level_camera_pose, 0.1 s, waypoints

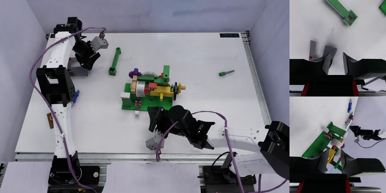R 10 827 381, -76 50 40, -51 -86 11, 39. L -291 870 661, 30 94 17, 46 1 -89, 40. Camera 955, -2 88 48, 100 2 0
R502707345424550540449414511039 L427718415530594517546501411040

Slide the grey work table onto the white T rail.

R502706345423550540450414511040 L415726413517598505523501403040
